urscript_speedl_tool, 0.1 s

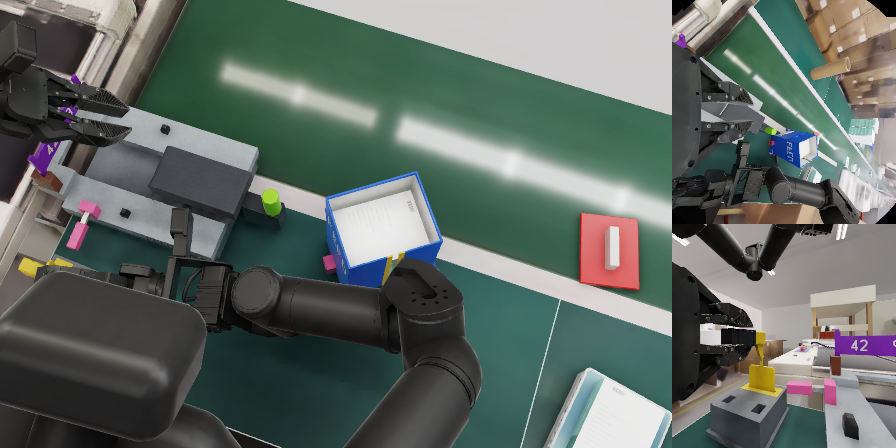R -418 1040 285, -99 -1 10, -1 100 -1, 29. L -294 896 469, 73 67 13, 19 -1 -98, 29. Camera 1200, 0 94 34, 100 0 0

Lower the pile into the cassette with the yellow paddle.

speedl(in_tool([0.000, 0.000, 0.000, 0.00, 0.00, 0.00]), a=5) # right
rq_move(128) # right
speedl(in_tool([0.000, 0.000, 0.000, 0.00, 0.00, 0.00]), a=5) # left
rq_move(186) # left
